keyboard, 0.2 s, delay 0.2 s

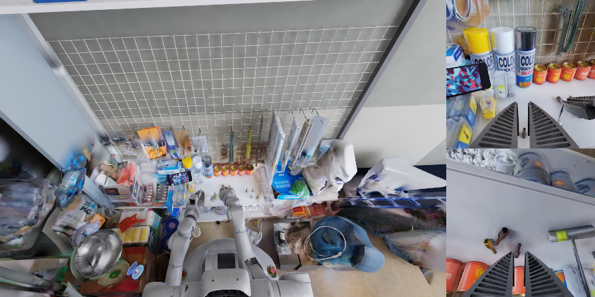R -34 1251 697, -19 68 71, -96 2 -28, 17. L -175 1159 620, 11 47 88, 99 0 -13, 16. Camera 1281, -2 76 65, 100 3 0

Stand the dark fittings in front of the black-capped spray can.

R> f5 w2 z2 L> z2
